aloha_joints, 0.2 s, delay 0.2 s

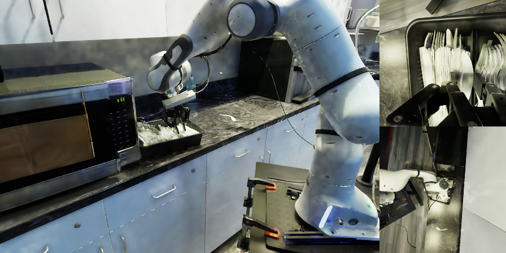R joints -1 34 -27 -102 5 122 20, 539 -286 67, -23 -7 -97, 74 64 -22, 30. Camera 231 620 502, 26 -88 -40, -96 -28 -1
[-0.021, 0.591, -0.467, -1.775, 0.092, 2.129, 0.350, 0.34]

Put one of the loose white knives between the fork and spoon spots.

[-0.040, 0.605, -0.449, -1.764, 0.107, 2.153, 0.335, 0.34]
